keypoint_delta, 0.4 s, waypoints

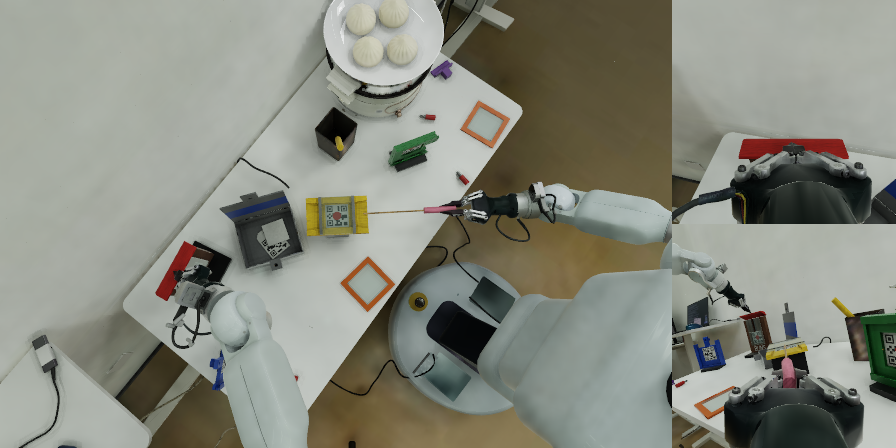R 286 1072 222, -100 3 -5, -4 26 96, 16. L -373 951 47, -67 67 32, 43 0 90, 0. Camera 1176, 0 99 17, 100 0 0

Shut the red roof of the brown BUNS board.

R500499500499507516501498484 L515521495494494503494494503
